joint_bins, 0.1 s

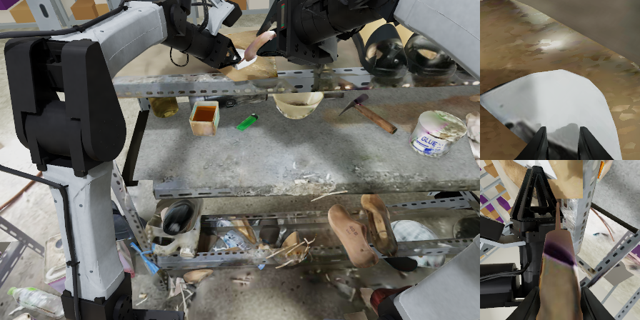R joints 21 89 98 -46 -25 106, 378 -11 346, 53 65 -54, -71 0 -70, 28. L joints -9 117 111 -36 32 24, 532 59 243, 55 -61 -57, -74 -68 2, 22. Camera -90 1 558, 67 6 -74, 5 -100 -3

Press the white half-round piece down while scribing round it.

128 127 126 130 127 128 0 128 127 127 130 128 128 57
